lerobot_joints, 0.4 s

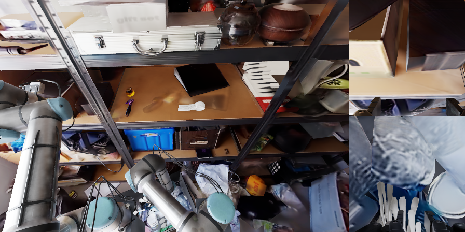R joints 135 11 91 -191 -91 -24, 205 141 -864, -2 -3 -100, -94 34 0, 31. L joints 108 -114 107 -110 -100 -163, 380 464 120, 48 -3 -88, -3 -100 2, 88. Camera -129 -66 637, 67 -1 -74, -3 -100 -2
{"right_j1.pos": 135.4, "right_j2.pos": 11.2, "right_j3.pos": 91.3, "right_j4.pos": -190.6, "right_j5.pos": -90.8, "right_j6.pos": -24.4, "right_grip.pos": 36, "left_j1.pos": 107.7, "left_j2.pos": -113.7, "left_j3.pos": 106.6, "left_j4.pos": -109.8, "left_j5.pos": -99.7, "left_j6.pos": -163.3, "left_grip.pos": 100}

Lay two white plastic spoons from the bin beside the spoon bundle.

{"right_j1.pos": 135.8, "right_j2.pos": 13.9, "right_j3.pos": 87.1, "right_j4.pos": -187.3, "right_j5.pos": -91.8, "right_j6.pos": -24.0, "right_grip.pos": 29, "left_j1.pos": 107.7, "left_j2.pos": -113.7, "left_j3.pos": 106.6, "left_j4.pos": -109.8, "left_j5.pos": -99.7, "left_j6.pos": -163.3, "left_grip.pos": 100}
